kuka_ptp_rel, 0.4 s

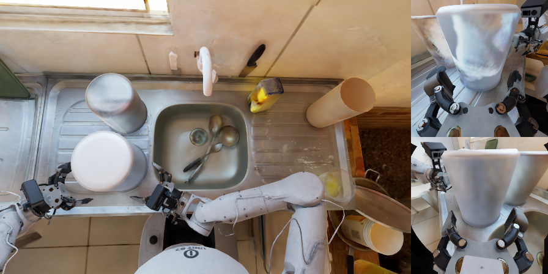R joints -9 -67 -26 -120 -15 43 -23, 310 164 108, 50 87 0, 87 -50 0, 120. L joints 154 -18 -126 -99 60 -45 57, 306 343 110, 52 -86 0, -86 -52 0, 120. Camera 284 9 866, 21 -8 -97, -2 -100 8

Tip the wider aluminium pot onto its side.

R: PTP_REL {A1 -0.61, A2 -4.33, A3 2.23, A4 5.21, A5 1.27, A6 -1.34, A7 1.27}
L: PTP_REL {A1 -0.87, A2 3.06, A3 2.09, A4 -2.72, A5 -4.98, A6 3.98, A7 -4.17}
